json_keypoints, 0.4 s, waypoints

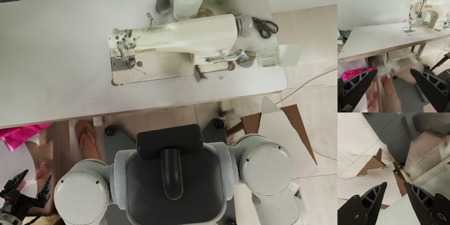R -32 -397 -175, 33 -5 -94, 60 78 17, 44. L 59 463 89, 75 -32 -58, -38 -92 1, 82. Camera 13 9 1075, 20 -3 -98, -15 -99 0
{"right": {"points": [-70.9, -390.9, -61.5, -51.0, -421.6, -180.1, -12.8, -371.9, -169.5]}, "left": {"points": [-31.5, 501.2, 158.1, 39.3, 415.8, 89.5, 78.3, 510.5, 88.3]}}

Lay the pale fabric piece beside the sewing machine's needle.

{"right": {"points": [-78.1, -385.2, -79.7, -55.9, -421.0, -196.3, -22.3, -368.8, -189.2]}, "left": {"points": [-40.6, 503.9, 157.0, 30.2, 418.5, 88.4, 69.1, 513.2, 87.0]}}
